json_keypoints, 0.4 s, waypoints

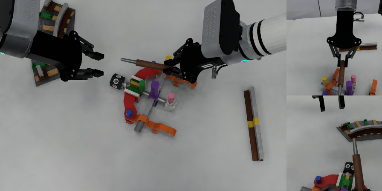R 410 -44 166, 11 66 -74, 99 -13 4, 12. L 384 102 234, 6 -71 -70, -100 0 -8, 28. Camera 110 14 790, 35 0 -93, 0 -100 0
{"right": {"points": [396.5, -123.3, 254.8, 394.0, -41.8, 165.3, 426.0, -45.9, 166.5]}, "left": {"points": [376.7, 187.0, 318.2, 360.0, 102.1, 231.7, 407.5, 102.1, 235.7]}}

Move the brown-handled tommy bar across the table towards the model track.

{"right": {"points": [388.4, -117.7, 251.7, 388.3, -34.4, 164.7, 408.3, -35.4, 166.1]}, "left": {"points": [376.7, 187.1, 318.1, 360.7, 102.1, 231.7, 406.8, 102.1, 235.5]}}
